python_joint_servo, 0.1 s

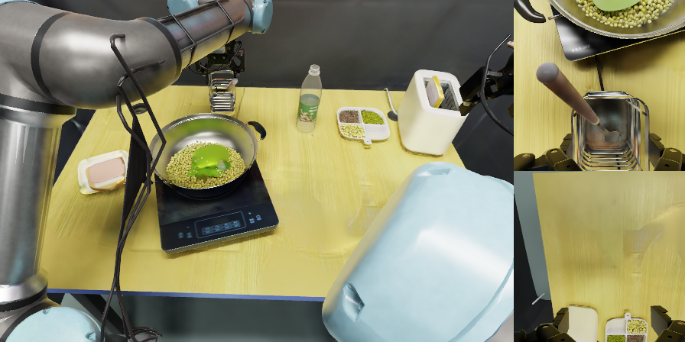R joints 51 -114 111 -99 -81 -38, 399 -398 339, 26 0 -97, 0 100 0, 88. L joints 68 -51 61 -101 -90 -24, 752 147 162, 1 0 -100, -4 100 0, 76. Camera -110 28 723, 67 1 -74, 2 -100 1
right.servo_j([0.892, -1.990, 1.942, -1.729, -1.405, -0.659])
right.gripper.move(0.088)
left.servo_j([1.191, -0.883, 1.062, -1.755, -1.575, -0.412])
left.gripper.move(0.076)

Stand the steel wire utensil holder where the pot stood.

left.servo_j([1.099, -0.826, 0.939, -1.683, -1.578, -0.468])
left.gripper.move(0.036)
